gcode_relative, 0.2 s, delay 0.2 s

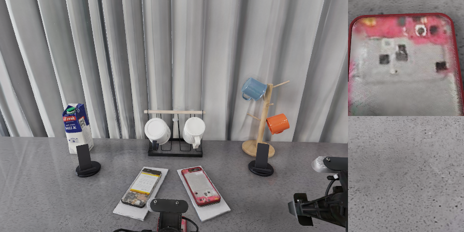R 325 -313 131, 70 0 -71, 1 -100 0, 99. L 334 0 12, 67 -2 -75, -4 -100 0, 82. Camera 5 -8 476, 92 0 -39, 0 -100 0

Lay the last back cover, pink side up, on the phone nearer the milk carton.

T1 G91 G1 X0.0 Y0.0 Z0.0 A0.0 B0.0 C0.0 S99.5
T2 G91 G1 X0.3 Y0.4 Z18.3 A0.2 B-0.2 C0.3 S69.6
